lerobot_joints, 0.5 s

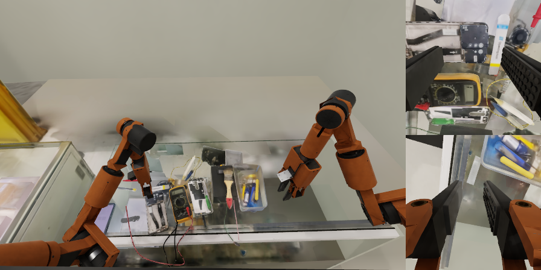R joints 150 -72 -118 -99 56 140 -56, 375 -269 241, -1 -1 -100, 97 25 -1, 24. L joints -111 -104 125 -103 -2 128 -145, 434 207 153, 0 0 -100, 96 30 0, 62. Torso joints 18. Base. Camera 59 1 830, 70 0 -71, 1 -100 0
{"right_j1.pos": 150.2, "right_j2.pos": -71.7, "right_j3.pos": -117.8, "right_j4.pos": -98.7, "right_j5.pos": 56.4, "right_j6.pos": 139.7, "right_j7.pos": -56.3, "right_grip.pos": 33, "left_j1.pos": -111.3, "left_j2.pos": -103.6, "left_j3.pos": 124.5, "left_j4.pos": -103.0, "left_j5.pos": -1.8, "left_j6.pos": 128.2, "left_j7.pos": -145.1, "left_grip.pos": 85, "t1.pos": 17.6, "forward.pos": 0.0, "left.pos": 0.0, "turn_left.pos": 0.0}

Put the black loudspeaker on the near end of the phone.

{"right_j1.pos": 150.1, "right_j2.pos": -71.7, "right_j3.pos": -117.8, "right_j4.pos": -98.7, "right_j5.pos": 56.4, "right_j6.pos": 139.7, "right_j7.pos": -56.3, "right_grip.pos": 36, "left_j1.pos": -109.0, "left_j2.pos": -102.9, "left_j3.pos": 120.9, "left_j4.pos": -123.4, "left_j5.pos": 2.2, "left_j6.pos": 146.0, "left_j7.pos": -131.7, "left_grip.pos": 49, "t1.pos": 17.6, "forward.pos": 0.0, "left.pos": 0.0, "turn_left.pos": 0.0}
